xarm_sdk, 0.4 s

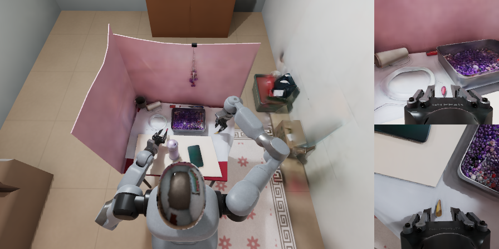R 534 -219 54, -7 18 -98, 89 46 3, 38. L 524 155 43, 86 -29 -43, -32 -95 -1, 33. Camera -84 -18 1294, 47 1 -88, 2 -100 0
right.set_servo_cartesian([533.7, -218.8, 54.1, 178.5, -11.0, 117.8])
right.set_gripper_position(315)
left.set_servo_cartesian([524.3, 155.0, 43.4, -179.3, -64.7, -19.5])
left.set_gripper_position(274)

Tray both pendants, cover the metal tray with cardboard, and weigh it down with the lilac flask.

right.set_servo_cartesian([534.1, -220.1, 48.8, 178.5, -11.0, 115.5])
right.set_gripper_position(304)
left.set_servo_cartesian([528.9, 152.3, 34.5, -179.4, -64.4, -20.0])
left.set_gripper_position(270)
